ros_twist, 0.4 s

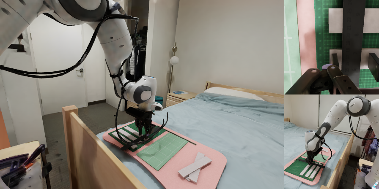R 603 48 41, -1 1 -100, -13 99 1, 45. Camera 156 -421 458, 64 72 -26, 76 -65 7

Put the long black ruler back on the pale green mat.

twist: {linear: {x: -0.001, y: 0.001, z: 0.000}, angular: {x: 0.00, y: 0.00, z: 0.00}}
gripper: {position: 0.046}
